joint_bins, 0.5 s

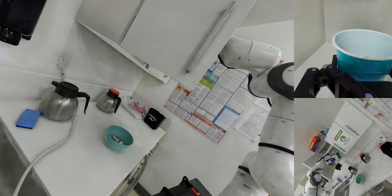R joints 17 13 11 -91 113 164 60, 734 359 574, 73 67 -12, 68 -74 1, 79. Camera 54 670 431, 71 -69 -15, -53 -66 53

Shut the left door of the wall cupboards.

123 109 127 98 147 118 107 255
